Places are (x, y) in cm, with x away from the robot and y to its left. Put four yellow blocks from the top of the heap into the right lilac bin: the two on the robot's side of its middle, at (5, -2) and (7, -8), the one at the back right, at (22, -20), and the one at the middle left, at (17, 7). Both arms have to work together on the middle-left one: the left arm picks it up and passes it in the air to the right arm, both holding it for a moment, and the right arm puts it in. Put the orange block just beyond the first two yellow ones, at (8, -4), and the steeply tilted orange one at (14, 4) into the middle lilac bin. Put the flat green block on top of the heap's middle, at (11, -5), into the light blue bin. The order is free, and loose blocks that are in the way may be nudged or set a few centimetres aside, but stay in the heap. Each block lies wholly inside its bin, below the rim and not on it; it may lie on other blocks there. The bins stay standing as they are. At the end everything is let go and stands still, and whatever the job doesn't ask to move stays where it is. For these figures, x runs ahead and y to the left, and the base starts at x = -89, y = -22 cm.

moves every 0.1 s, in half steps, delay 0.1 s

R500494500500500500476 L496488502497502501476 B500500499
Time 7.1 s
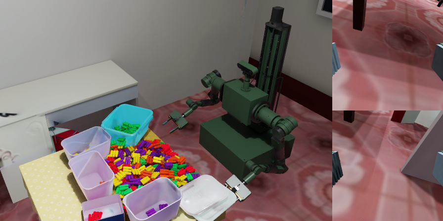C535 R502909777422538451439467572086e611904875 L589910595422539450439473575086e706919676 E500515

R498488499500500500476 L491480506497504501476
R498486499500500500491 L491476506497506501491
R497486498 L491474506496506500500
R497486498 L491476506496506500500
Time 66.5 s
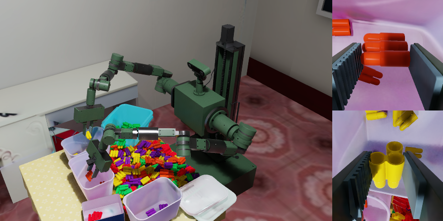C535 R394786603482597482575525562028e423734696 L408804547460591495442479579043e521743545 E500515

R495516497501500503490 L496516499498502499490
R492522494502500504490 L496518499
R492526494 L496520499
R492526494501500503490 L496520499
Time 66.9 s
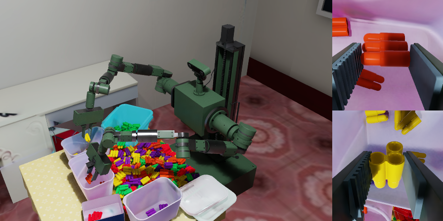C535 R393790602481597483574526562028e422736695 L408809547460592495442480579043e520745545 E500515

R491522496 L496518502
R491522496502500504490 L497516501
R492526494 L497514501
R492526494503500502490 L496514499500502500490
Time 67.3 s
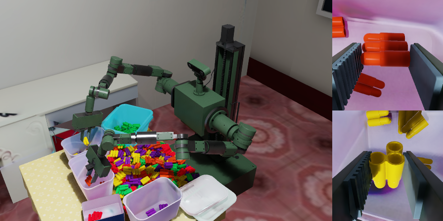C535 R390796601478596483574527562028e421739694 L407812547460592494442480579043e519748544 E500515

R492524494 L496514499e495518497
R492524494501500503490 L497514501
R492524494 L500510500
R492524494502500504490 L500508500
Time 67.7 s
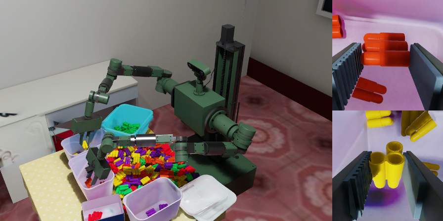C535 R388801600476596484573528562028e421741692 L407815546460592494443481580043e518750544 E500515

R491526496 L497506501
R492526494501500503490 L497506501
R492524494502500504490 L498506499
R492524494 L498504499498502499514
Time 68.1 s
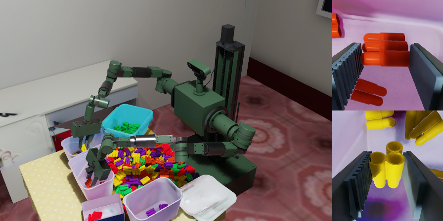C535 R386806599474595486572529562028e420744691 L406817546461592495443480580043e518751544 E500515

R492524494501500503490 L500500500500502500512
R492524494
R492526494503500502490
R495516497
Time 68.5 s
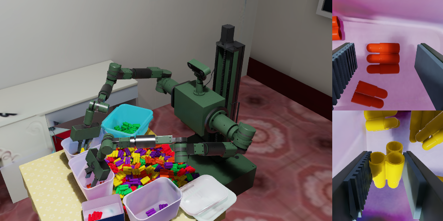C535 R384812598472595487572530562028e420747689 L406817546460592494444480580054e518751544 E500515

R495516497501500503490
R492522494
R493524496501500503490
R495520497 L503488499
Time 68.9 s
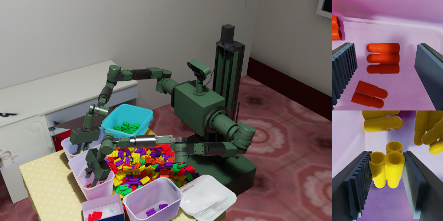C535 R383816597470594487572531562028e421749687 L406817546460592494444480580054e518751544 E500515

R494516498502500501490 L506478502500498500500
R495512497 L507478500
R498506499502500501516 L506474499
R500502500502500501516 L506472499500498500500
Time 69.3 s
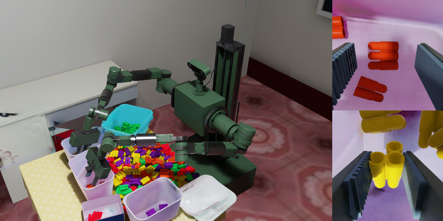C535 R382819596469594488571531563037e421751686 L407813546460592494443481580054e519748544 E500515

R500500500500500500506 L506472502
L506472502
L507472500502498501500
L506480499
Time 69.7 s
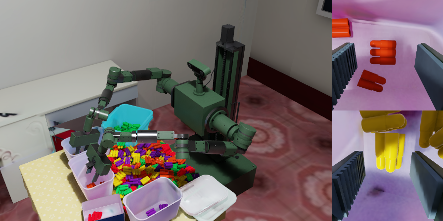C535 R382819596469594488571531563043e421751686 L409807546460592494442480579054e520745544 E500515

L506480499
L508476503
L508472503500498500500
L509472501
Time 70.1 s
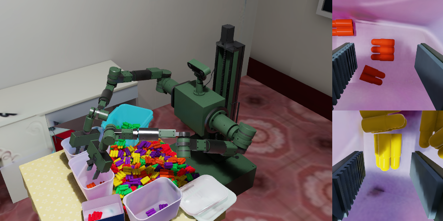C535 R382819596469594488571531563043e421751686 L410802546461592494441480578054e521742544 E500515

L509472501
L509472501503498499500
L509474501
L507484500
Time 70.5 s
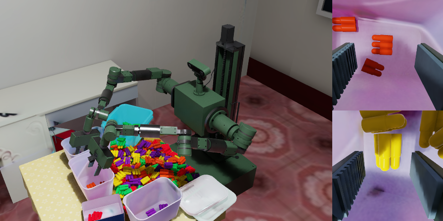C535 R382819596469594488571531563043e421751686 L412797547461592495441480578054e523739544 E500515

R503494499 L509484504500496500500
R504490501 L514480505
R503488502 L515478506500496500500
R503488502498500499500 L515476506
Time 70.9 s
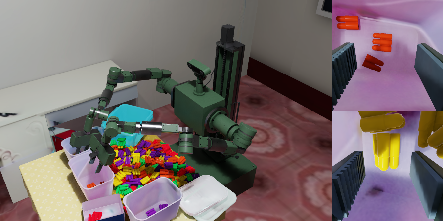C535 R383819596469595489571531563043e421751686 L415793548461592494438479576054e525736543 E500515

R505490503 L515476506502496501500
R505488503 L517478504502494501500
R503490502499500497500 L512484503
R505484503 L513490506503494499500
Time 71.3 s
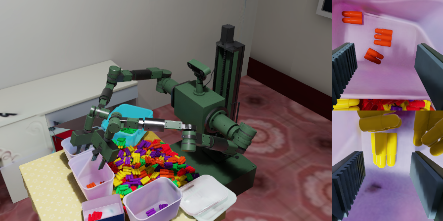C535 R384817597471595488572530563043e421749687 L418788549461592493436478574054e528732543 E500515

R508478506499500497500 L517494507503488499500
R508474506498500496500 L517494507503486499500
R508474506 L516494508504486501500
R510474507498500499500 L516494508503486499500
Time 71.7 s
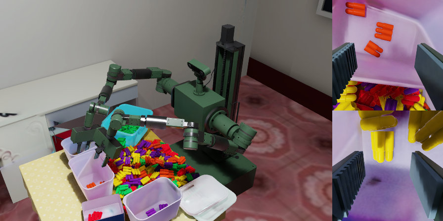C535 R386812598473595487573529562043e420747689 L421787552462592493429476566054e530729542 E500515

R508482503 L511496505501492498500
R505482503499500497500 L509498504502494501500e504498493
R508476506498500496500 L513502506503490499500
R511474505 L513502506503490499500
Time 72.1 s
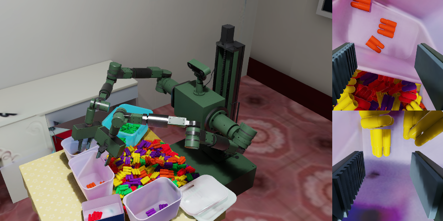C535 R387807599474596486573529562043e421744690 L424787552463592491424475560054e532727542 E500515

R510474507498500496500 L513500506503490499500
R511474505 L514500507503490499500
R511474505499500497500 L514500507503490499500
R511474505498500496500 L513500506503490499500
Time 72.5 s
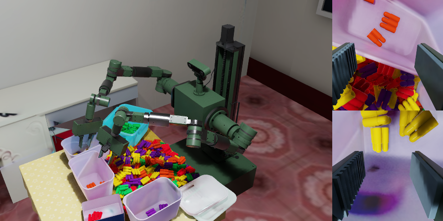C535 R390802600477596485574527562043e421742692 L427787555464593491419474553054e534725541 E500515

R512476503 L514502507502490501500
R514478505498500496500 L516502508502492501500
R517478504 L516502508501492498500
R517478504498500496500 L516502508501490498500
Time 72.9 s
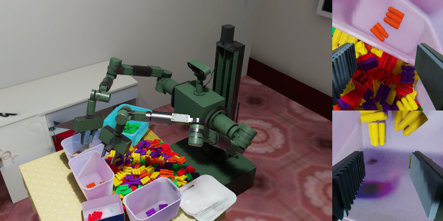C535 R393797601479596484574526562043e421739694 L430788556465593490416473547054e536722541 E500515

R518476502 L516502508502492501500
R517476504498500496500e507480507 L516502508502492501500
R518478502 L514500507503490499500
R518482502501496498500 L518502510503490499500
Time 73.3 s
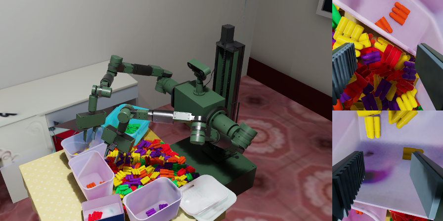C535 R397792602482597482575525561043e422736695 L434789558466593488413473540054e538720541 E500515

R519486501504492501500 L523504513503490499500
R520486499505490503500 L523504513503490499500
R523486499503490502500 L524504511503490499500
R519488501504492501500 L521504512502492501500
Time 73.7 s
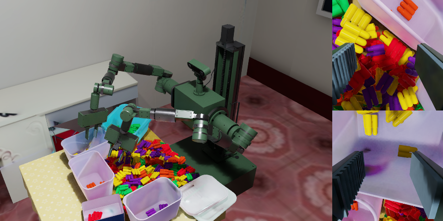C535 R401790602482597484571524566043e423734695 L439790561468594488409473533054e540717542 E500515

R517490500506490502500 L519504511502492501500
R519492496505486503500 L521504512503492499500
R521494497507486504500 L523504513503492499500
R521494497507488504500 L524506511501490498500
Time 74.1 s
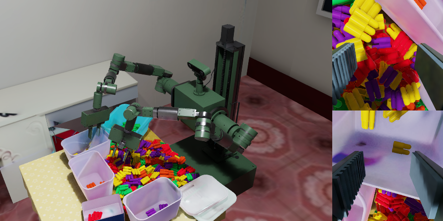C535 R405788602481597487564522574043e426733693 L443791564468594488408472526054e543715542 E500515

R519494496505488503500 L521504512501492498500
R519496496506488502500 L521504512502492501508
R522498496508488503500 L523504513502492501508
R525498495507488504500 L523504513503492499500
